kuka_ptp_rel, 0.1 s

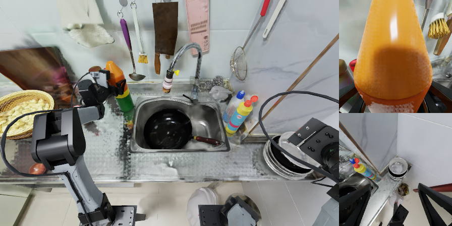R joints -46 52 90 -78 4 4, 128 -382 383, 48 -61 -64, -79 -62 0, 97. L joints 12 119 73 42 33 0, 583 264 211, 93 -35 -6, -35 -94 4, 88. Camera 2 -18 695, 60 1 -80, 0 -100 -2

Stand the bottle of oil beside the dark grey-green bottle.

R: GRIP(97.7)
L: PTP_REL {A1 1.26, A2 -2.11, A3 0.15, A4 -0.85, A5 0.49, A6 -0.12}
L: GRIP(70.1)
